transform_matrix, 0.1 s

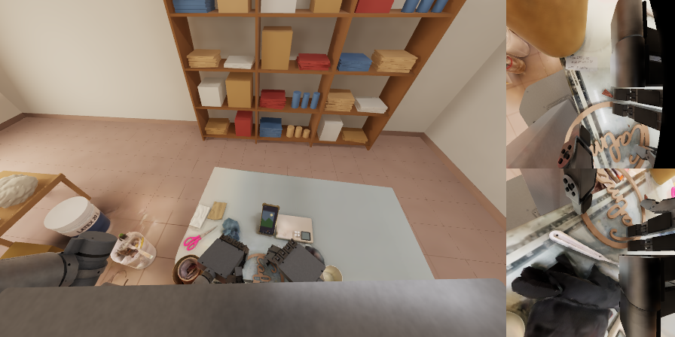R 180 -107 21, -9 16 -98, -99 3 10, 91, tips -104 -29 156, -156 -123 150, -136 -146 145, -51 -80 42, -34 -101 42. L 189 73 39, -36 0 -93, 91 22 -35, 67, tips -108 46 148, -133 116 146, -113 137 142, -47 84 41, -28 104 40. Base. Camera 35 -1 840, 68 0 -74, -2 -100 -1
right matrix: -0.043 -0.995 -0.094 0.180 -0.986 0.027 0.164 -0.107 -0.160 0.099 -0.982 0.021; gripper: 0.091; thumb: -0.104 -0.029 0.156; index: -0.156 -0.123 0.150; middle: -0.136 -0.146 0.145; ring: -0.051 -0.080 0.042; little: -0.034 -0.101 0.042
left matrix: -0.206 0.909 -0.363 0.189 0.975 0.222 0.004 0.073 0.084 -0.353 -0.932 0.039; gripper: 0.067; thumb: -0.108 0.046 0.148; index: -0.133 0.116 0.146; middle: -0.113 0.137 0.142; ring: -0.047 0.084 0.041; little: -0.028 0.104 0.040
base: 0.000 0.000 0.000

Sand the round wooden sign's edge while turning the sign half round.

right matrix: -0.043 -0.995 -0.094 0.180 -0.986 0.027 0.164 -0.107 -0.160 0.099 -0.982 0.020; gripper: 0.089; thumb: -0.105 -0.029 0.156; index: -0.156 -0.123 0.151; little: -0.035 -0.101 0.042
left matrix: -0.203 0.908 -0.366 0.182 0.975 0.222 0.009 0.075 0.090 -0.355 -0.930 0.039; gripper: 0.065; thumb: -0.107 0.046 0.148; ring: -0.047 0.084 0.040; little: -0.029 0.104 0.040
